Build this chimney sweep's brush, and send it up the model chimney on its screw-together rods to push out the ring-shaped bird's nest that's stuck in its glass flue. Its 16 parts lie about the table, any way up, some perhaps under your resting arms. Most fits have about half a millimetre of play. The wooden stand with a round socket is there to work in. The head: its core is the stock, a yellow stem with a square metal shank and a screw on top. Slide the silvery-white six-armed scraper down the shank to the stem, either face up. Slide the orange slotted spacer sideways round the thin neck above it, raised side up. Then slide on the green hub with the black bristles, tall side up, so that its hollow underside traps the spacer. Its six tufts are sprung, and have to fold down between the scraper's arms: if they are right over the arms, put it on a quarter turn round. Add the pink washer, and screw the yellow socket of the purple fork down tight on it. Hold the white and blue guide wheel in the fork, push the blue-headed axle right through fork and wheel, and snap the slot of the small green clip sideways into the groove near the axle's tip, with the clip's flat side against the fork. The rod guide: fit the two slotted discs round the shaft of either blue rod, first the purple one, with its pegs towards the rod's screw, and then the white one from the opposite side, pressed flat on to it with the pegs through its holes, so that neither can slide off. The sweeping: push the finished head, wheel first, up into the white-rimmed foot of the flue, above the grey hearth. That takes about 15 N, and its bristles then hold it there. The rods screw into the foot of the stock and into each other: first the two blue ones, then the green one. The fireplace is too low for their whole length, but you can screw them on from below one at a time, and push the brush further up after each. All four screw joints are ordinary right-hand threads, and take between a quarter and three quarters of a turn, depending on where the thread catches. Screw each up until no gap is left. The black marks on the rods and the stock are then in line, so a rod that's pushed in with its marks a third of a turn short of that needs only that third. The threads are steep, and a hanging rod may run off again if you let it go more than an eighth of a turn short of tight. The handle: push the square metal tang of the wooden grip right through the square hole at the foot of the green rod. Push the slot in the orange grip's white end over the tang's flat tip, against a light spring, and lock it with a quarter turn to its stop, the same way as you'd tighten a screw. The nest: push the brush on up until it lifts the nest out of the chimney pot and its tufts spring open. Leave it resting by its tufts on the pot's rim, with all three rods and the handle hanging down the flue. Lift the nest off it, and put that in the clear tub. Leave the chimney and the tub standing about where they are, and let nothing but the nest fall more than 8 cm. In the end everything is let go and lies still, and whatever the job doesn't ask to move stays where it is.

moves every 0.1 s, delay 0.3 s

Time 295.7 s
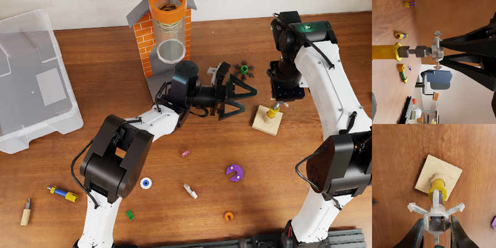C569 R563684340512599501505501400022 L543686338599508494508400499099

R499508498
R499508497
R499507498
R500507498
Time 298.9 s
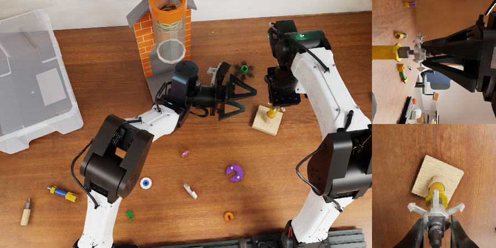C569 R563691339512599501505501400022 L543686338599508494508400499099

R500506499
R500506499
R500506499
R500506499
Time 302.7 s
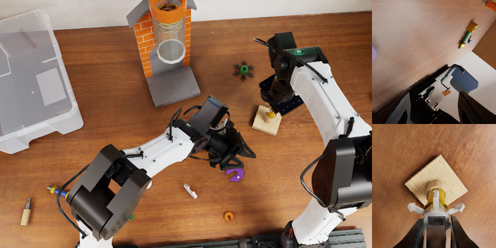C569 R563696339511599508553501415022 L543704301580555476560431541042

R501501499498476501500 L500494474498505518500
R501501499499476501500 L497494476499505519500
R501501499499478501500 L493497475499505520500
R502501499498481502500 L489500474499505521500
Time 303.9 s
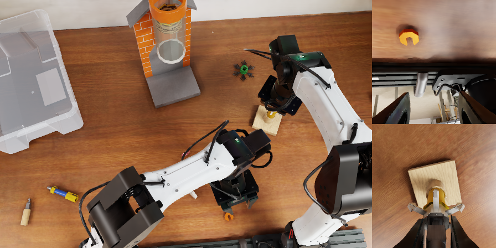C569 R563696339509599511584499445022 L535704270526585453594489531042

R502501500 L490513495500500507500
R502501500499499503500 L491513496499499506500
R501501500499499503500 L491514497499499505500
R501501500 L490516496498499506500
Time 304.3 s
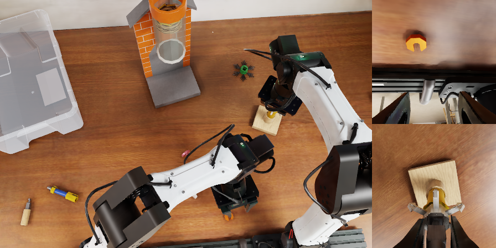C569 R563696339509599511584499446022 L534707269520587454596493529042

L489517496498499506500
L489517495498499506500
L489514495498499505500
L489511495498499505500
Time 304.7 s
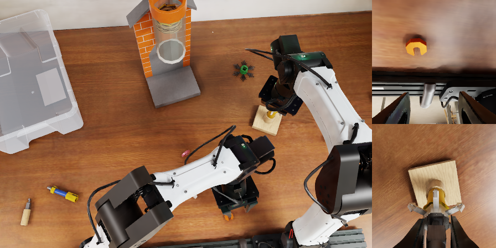C569 R563696339508599511584499446022 L534709269519587454596494528042

L489509495498499505500
L489509496498499505500
L489509496498499505500
L490509496498499505500
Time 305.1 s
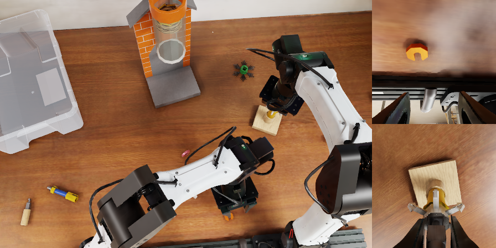C569 R563696339507599511584500446022 L534710269518587454596495528042

L490509496498499505500
L490508496499499505500
L490508496499499504500
L490508496499499504500
L489507495498499504500
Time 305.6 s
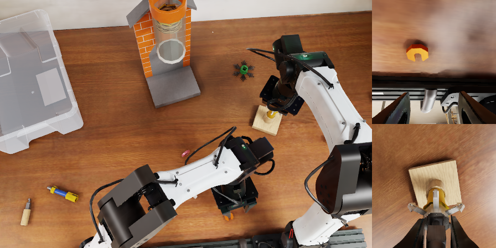C569 R563696339506599511585501447022 L534711269518587454596495528042

L489507495498499505500
L490507495498499505500
L490506496498499504500
L490506496498499504500
L490506495498499504500
L490506495498499504500
L490506495498499504500
R500501500500500500532 L490506495498499505500
R500501500500500500532 L490506495498499505500
R500500500500500500515 L492505497499499504500
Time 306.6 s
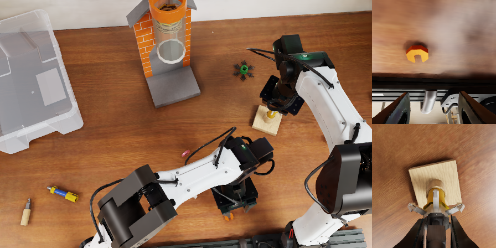C569 R563696339506599511585501447022 L534711269518587454596495528042

R497500501 L492505497499499503500
R496500501 L492505497499499503500
R496500501 L492505497499499504500
R496499501 L493504497499499503500
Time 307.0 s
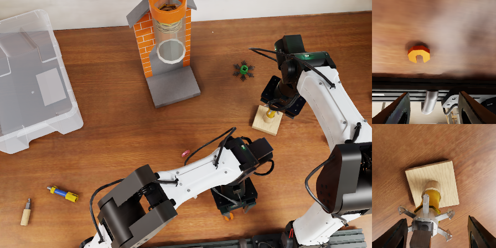C569 R564697339507599510584500446052 L533711268518587454596496528042

R496499501 L493504498499499503500
R496499501 L493504498499499503500
R496499501 L493504498499499503500
R496499501 L493504497499499503500
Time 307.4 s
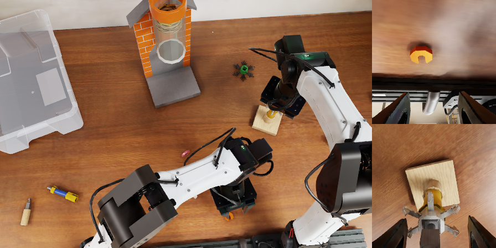C569 R564697339506599510584500446053 L533712268517587453596496528042

R497499501 L493504498499499503500
R498499501 L495503498499499503500
R498499501 L495502499
R498499501 L496502499
R498499501 L496502499
R498499501 L496502499
R498499501 L496502500
R498499501 L496502499
R498499501 L496502499
L496502499
L496502500
L496502499
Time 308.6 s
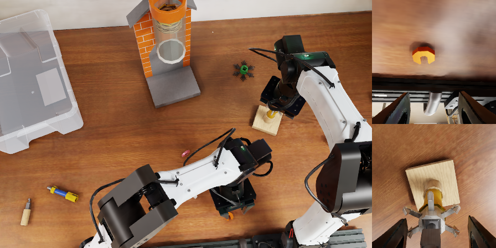C569 R564697339506599510584500446053 L532712268517587453596497528042

L497502499
L497502499
L497502498
L497502498
L497502498
L497502498
L497502498
L497502498
L498501499
hold
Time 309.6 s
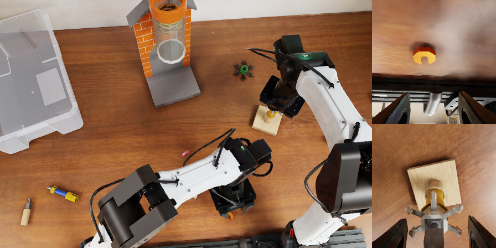C569 R564697339506599510584501446053 L532712268516587453596498529042

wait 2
L498508500
L497516500
L496515500
L497515501
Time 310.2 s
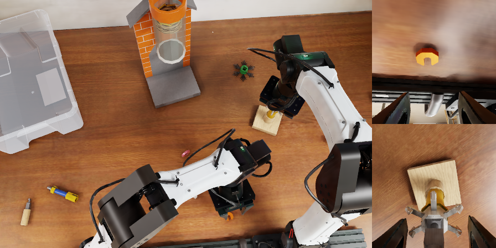C569 R564697339506599510584501446053 L531713267515587453596499529042

L498514503
L498514503
L497514503
L498510503
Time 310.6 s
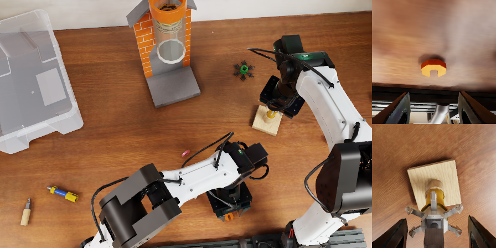C569 R564697339506599510584501446053 L530717267515587453596500529042

L499510503
L500510503
L500511503
L499509503
